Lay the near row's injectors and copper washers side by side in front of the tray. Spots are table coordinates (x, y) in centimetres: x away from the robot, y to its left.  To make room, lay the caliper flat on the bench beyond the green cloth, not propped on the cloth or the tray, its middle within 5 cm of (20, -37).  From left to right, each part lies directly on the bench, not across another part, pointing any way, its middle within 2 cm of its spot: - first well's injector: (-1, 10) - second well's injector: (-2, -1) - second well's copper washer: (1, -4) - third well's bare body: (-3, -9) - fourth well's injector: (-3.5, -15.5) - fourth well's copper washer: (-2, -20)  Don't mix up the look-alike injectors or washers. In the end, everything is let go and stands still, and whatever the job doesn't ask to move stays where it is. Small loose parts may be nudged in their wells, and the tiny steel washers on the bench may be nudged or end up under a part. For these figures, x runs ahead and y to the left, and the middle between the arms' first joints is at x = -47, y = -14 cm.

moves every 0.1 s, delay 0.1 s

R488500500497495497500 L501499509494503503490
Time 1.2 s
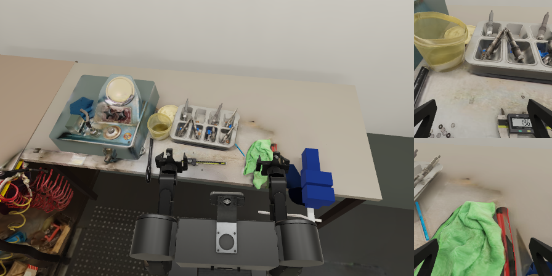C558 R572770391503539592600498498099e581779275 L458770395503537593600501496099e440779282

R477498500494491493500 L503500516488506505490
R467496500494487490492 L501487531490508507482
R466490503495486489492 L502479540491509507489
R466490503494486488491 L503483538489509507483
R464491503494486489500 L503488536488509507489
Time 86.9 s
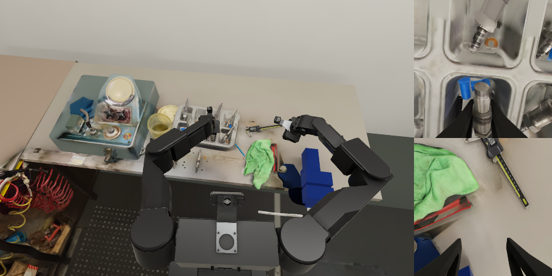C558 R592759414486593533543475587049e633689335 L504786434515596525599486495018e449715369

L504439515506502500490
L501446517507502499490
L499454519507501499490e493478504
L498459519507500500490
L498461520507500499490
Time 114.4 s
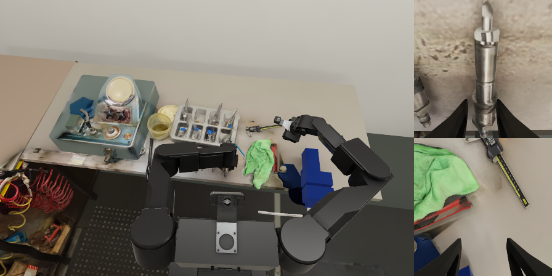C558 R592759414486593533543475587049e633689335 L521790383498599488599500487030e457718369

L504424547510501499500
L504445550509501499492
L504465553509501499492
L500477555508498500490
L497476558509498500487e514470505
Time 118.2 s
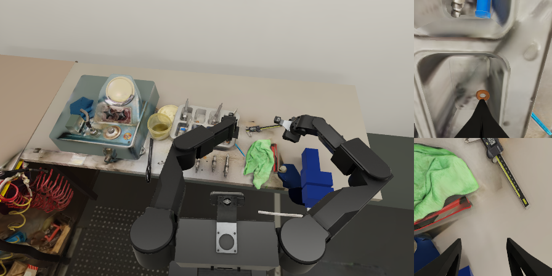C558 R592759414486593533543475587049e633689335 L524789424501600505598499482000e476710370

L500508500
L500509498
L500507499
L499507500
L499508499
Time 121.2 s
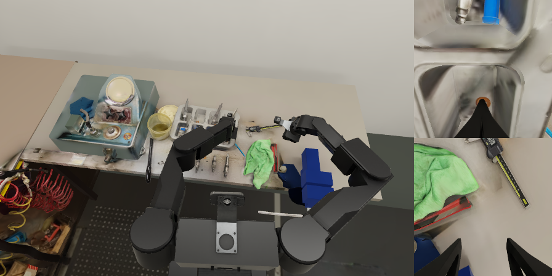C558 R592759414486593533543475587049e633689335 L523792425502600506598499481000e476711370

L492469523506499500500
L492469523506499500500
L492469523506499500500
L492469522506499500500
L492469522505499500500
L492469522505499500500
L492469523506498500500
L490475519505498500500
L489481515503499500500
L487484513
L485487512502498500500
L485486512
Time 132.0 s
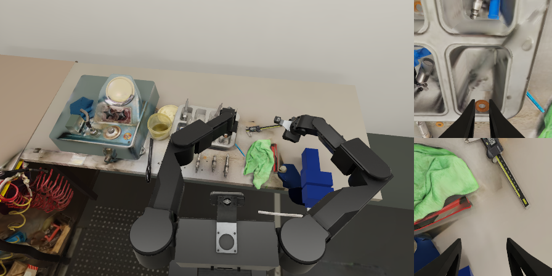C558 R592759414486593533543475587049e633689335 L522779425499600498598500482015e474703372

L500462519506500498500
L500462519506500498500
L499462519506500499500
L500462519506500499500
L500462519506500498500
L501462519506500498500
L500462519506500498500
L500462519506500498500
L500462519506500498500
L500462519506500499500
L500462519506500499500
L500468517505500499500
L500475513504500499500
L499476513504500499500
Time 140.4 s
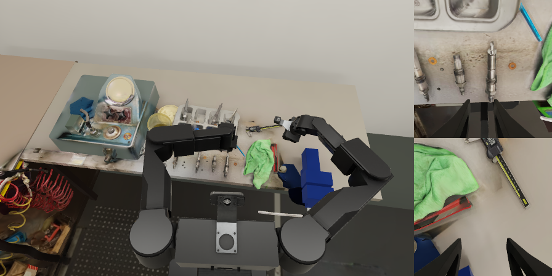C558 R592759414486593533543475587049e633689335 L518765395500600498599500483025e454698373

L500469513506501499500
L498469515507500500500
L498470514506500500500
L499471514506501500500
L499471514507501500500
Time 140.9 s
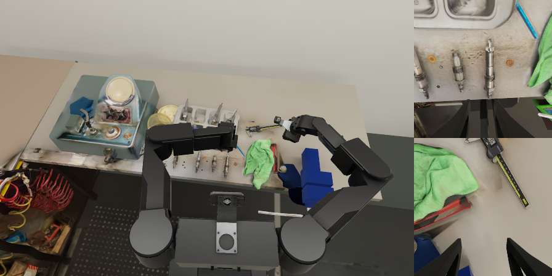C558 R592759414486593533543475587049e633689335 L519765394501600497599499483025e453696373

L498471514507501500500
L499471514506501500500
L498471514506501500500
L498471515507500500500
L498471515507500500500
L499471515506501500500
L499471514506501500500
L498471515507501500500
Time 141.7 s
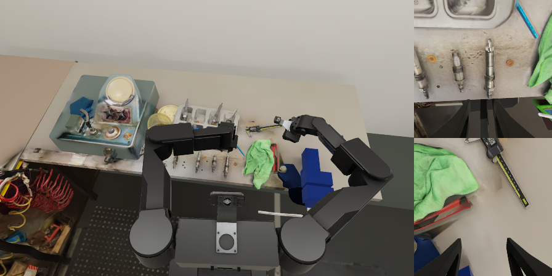C558 R592759414486593533543475587049e633689335 L519765394501600497599499483025e453696373

L498471515507501500500
L498471515506501500500
L498471515506500500500
L498470515507500500500
L498470515506500500500
L498470515506501500500
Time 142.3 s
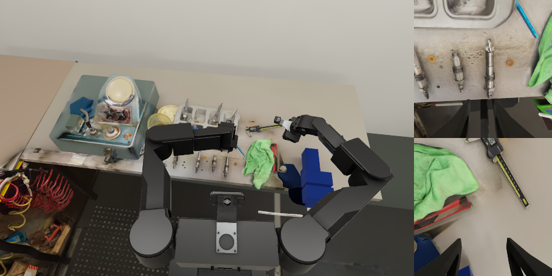C558 R592759414486593533543475587049e633689335 L519765394501600497599499483025e453696373

L499471515507501500500
L498470515507500500500
L498471515506500500500
L499470515506501500500
L499471515507501500500
L498471516507500500500
L498471515506500500500
L499471515506501500500
L499471515506501499500
L498470516507500500500
L498471515507500500500
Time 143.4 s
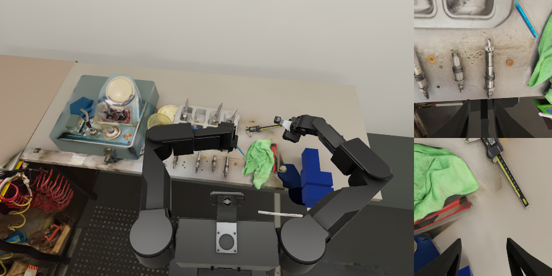C558 R592759414486593533543475587049e633689335 L519765394501600497598499483025e453696373

L498471515506500500500
L499471515506500500500
L499470515506501500500
L498471515506500500500
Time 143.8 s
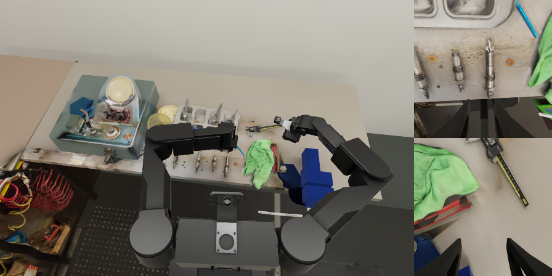C558 R592759414486593533543475587049e633689335 L519765394501600497598499483025e453696373

done
